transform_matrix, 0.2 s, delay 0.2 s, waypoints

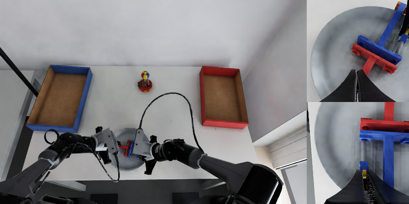R 182 17 51, 5 47 -88, 99 -14 -2, 9. L 226 126 72, 25 -61 -76, -93 -36 -2, 5. Camera -3 1 850, 48 -3 -87, 1 -100 3
right matrix: 0.134 0.990 0.047 0.182 0.870 -0.140 0.472 0.017 0.474 -0.022 -0.880 0.051; gripper: 0.009
left matrix: 0.260 -0.934 0.245 0.226 -0.711 -0.357 -0.606 0.126 0.654 -0.017 -0.756 0.072; gripper: 0.005

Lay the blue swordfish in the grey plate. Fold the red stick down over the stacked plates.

right matrix: 0.126 0.990 0.055 0.184 0.866 -0.137 0.480 0.022 0.483 -0.013 -0.876 0.053; gripper: 0.000
left matrix: 0.270 -0.934 0.232 0.222 -0.729 -0.356 -0.585 0.129 0.629 -0.011 -0.777 0.064
